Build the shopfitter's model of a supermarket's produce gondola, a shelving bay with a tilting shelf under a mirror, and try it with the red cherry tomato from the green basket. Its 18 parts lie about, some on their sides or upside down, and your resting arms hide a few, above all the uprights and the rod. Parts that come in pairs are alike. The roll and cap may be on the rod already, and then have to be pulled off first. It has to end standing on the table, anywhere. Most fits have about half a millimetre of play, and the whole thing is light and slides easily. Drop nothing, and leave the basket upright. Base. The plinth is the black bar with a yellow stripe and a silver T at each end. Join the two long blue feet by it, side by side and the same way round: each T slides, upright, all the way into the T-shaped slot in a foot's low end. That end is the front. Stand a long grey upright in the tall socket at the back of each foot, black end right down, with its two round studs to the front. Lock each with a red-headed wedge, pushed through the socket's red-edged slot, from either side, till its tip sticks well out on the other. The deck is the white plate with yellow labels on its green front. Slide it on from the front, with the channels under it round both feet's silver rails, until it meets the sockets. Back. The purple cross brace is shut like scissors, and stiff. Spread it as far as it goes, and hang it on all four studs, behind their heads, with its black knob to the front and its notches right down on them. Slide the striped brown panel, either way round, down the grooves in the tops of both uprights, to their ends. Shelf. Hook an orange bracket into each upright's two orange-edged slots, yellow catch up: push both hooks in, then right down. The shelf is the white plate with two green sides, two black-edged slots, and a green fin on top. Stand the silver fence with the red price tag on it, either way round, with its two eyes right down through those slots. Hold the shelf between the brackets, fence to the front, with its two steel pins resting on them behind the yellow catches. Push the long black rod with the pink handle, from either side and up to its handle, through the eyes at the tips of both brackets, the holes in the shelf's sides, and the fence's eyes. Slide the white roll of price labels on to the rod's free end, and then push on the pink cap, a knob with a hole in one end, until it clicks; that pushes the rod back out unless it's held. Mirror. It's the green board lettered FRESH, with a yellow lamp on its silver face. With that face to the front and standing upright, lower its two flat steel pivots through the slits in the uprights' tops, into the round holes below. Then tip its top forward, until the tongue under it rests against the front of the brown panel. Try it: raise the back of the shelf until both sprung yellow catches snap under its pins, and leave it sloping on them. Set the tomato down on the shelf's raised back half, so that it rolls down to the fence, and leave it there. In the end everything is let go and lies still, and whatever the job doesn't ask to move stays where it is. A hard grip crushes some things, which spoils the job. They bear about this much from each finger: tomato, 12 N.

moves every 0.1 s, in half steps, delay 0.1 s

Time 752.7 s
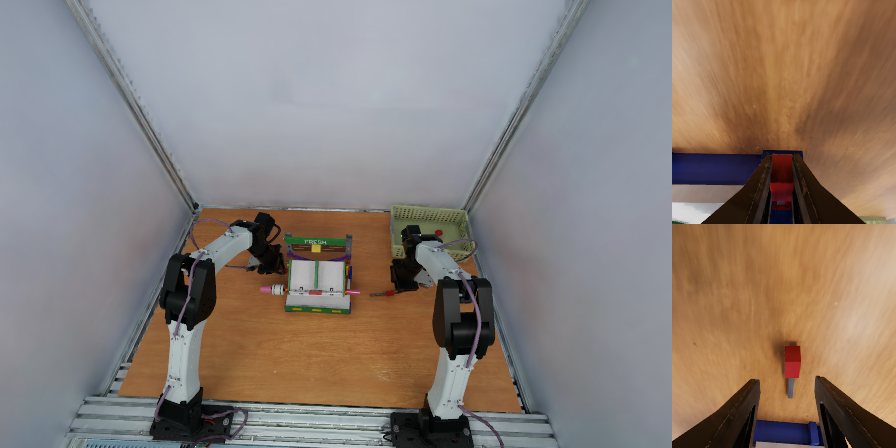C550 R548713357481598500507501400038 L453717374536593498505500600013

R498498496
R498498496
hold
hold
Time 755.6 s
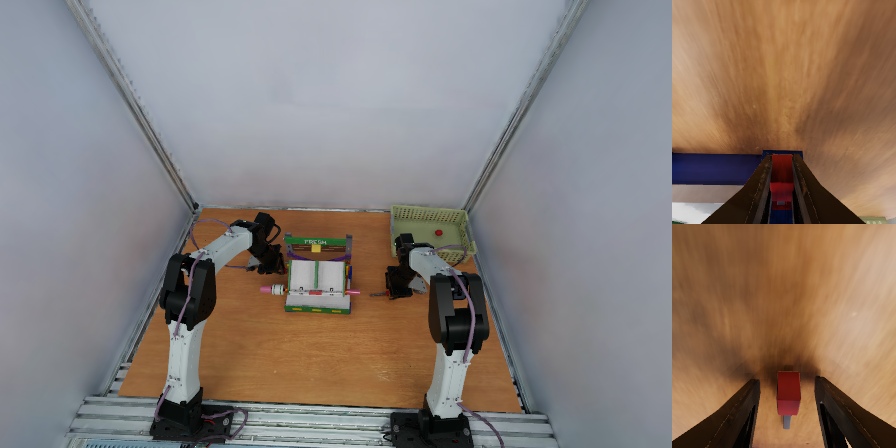C550 R545722356481598499508500400038 L453717374536593498505500600013

hold
hold
R501500497500502500462
R501500497500502500462
R500500500500502500478
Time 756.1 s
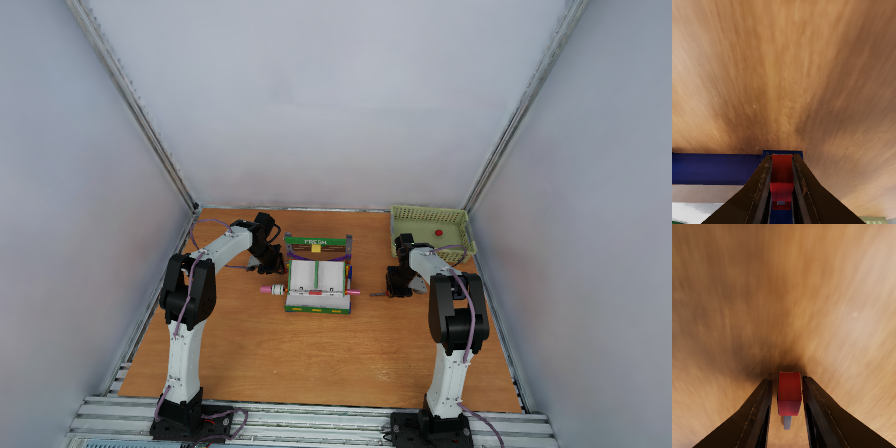C550 R545722356481598499507500400012 L453717374536593498505500600013

R500498500500500500488
R500498500500500500488
R500498500500500500488
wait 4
R500486500
R500472500
R500454500
R500434500
R500422504
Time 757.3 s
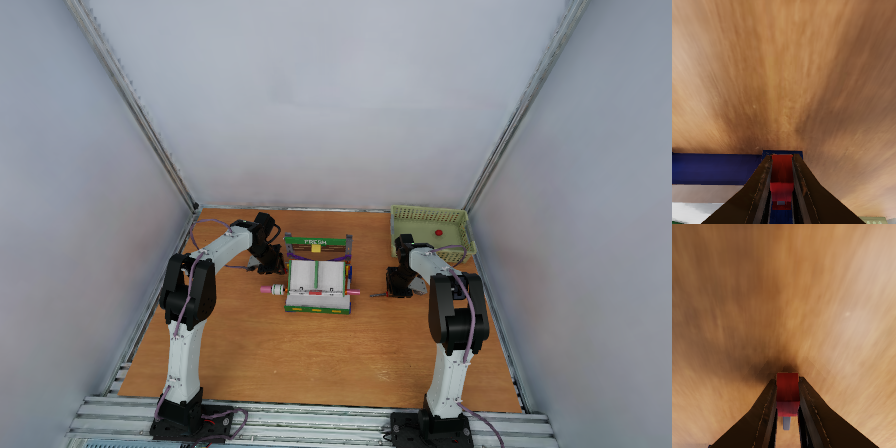C550 R545722354481598495507497400013 L453717374536593498505500600013

R499414512507500501490
R489432526508504507490
R480454535507506512490
R461478562507512521490
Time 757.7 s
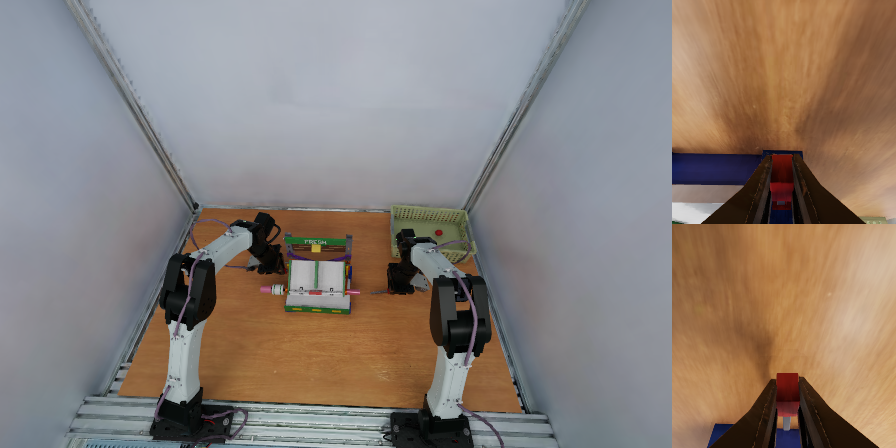C550 R545715356480598497506498400013 L453717374536593498505500600013

R445500579504518532490
R435514578500518534490
R432514568501516531490
R442496552503512523490
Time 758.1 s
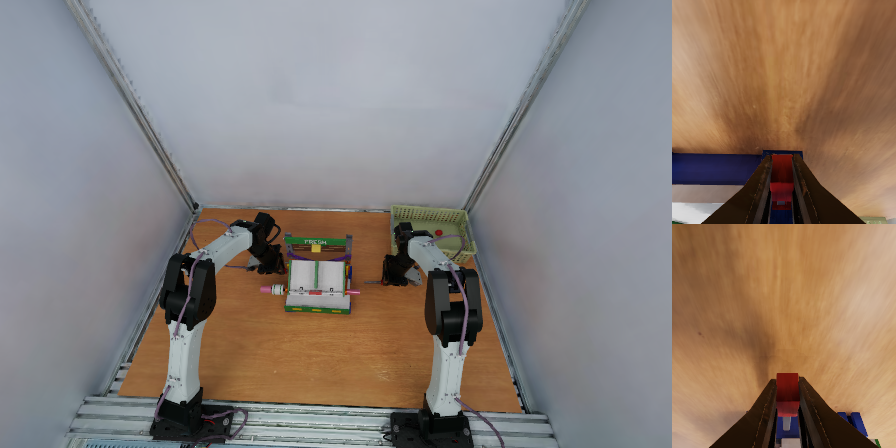C550 R539718364470595498499497400013 L453717374536593498505500600013

R450482543509506518490
R464476535509504513490
R477480528509502509490
R485480526508502507490
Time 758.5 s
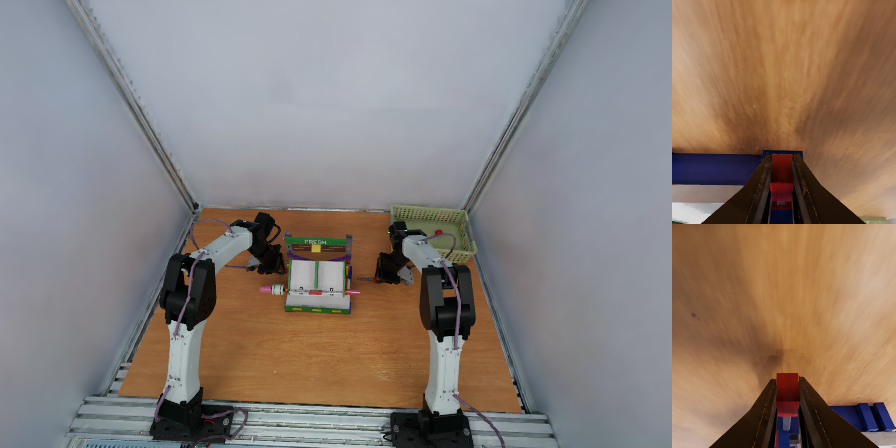C550 R534719367464593498496496400013 L453717374536593498505500600013

R486482525508500507490
R486482525508500507490
R486482525508498507490
R489484522507500505490
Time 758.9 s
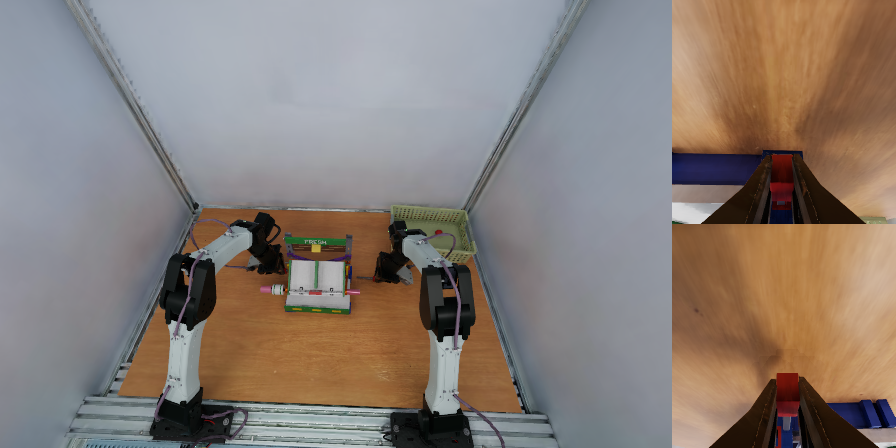C550 R533718369463593500495498400013 L453717374536593498505500600013

R492492511
R495498503
hold
hold
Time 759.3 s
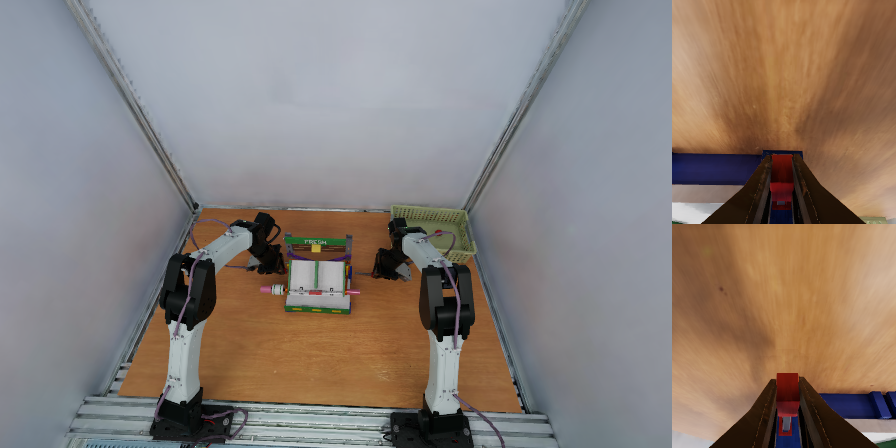C550 R532716370461592502495500400013 L453717374536593498505500600013

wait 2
R496502500
R488502502498500496490
R488502502
R490502503
R497500499
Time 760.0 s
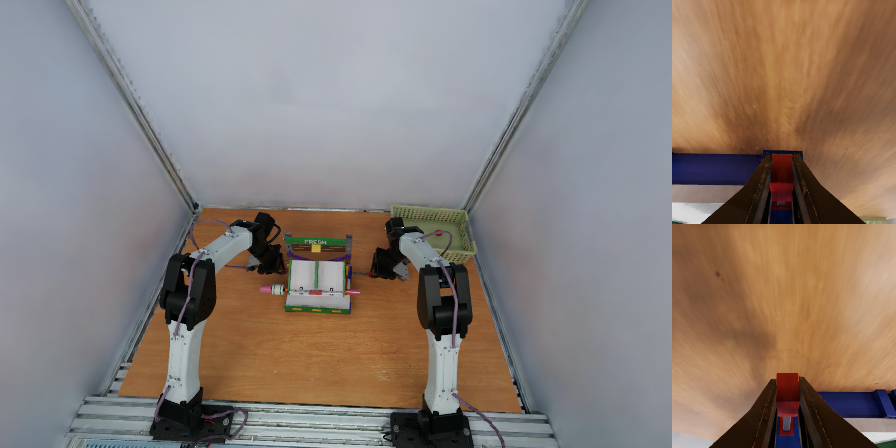C550 R530717371461592502495500400013 L453717374536593498505500600013

R501500497
R497500499
R495500498
R490500498
